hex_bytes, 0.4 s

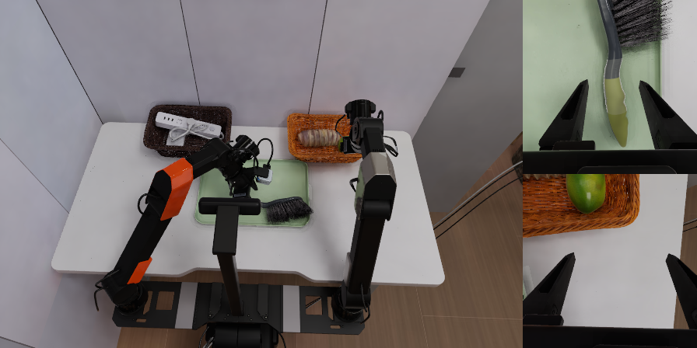R 322 915 713, 29 85 43, 96 -28 -10, 95. L -21 1012 597, 41 91 -5, -13 0 -99, 52. Camera 1090, 0 83 56, 100 0 0

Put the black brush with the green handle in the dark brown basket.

80080080080080080000279D7FF9BF7FD8047FC79A
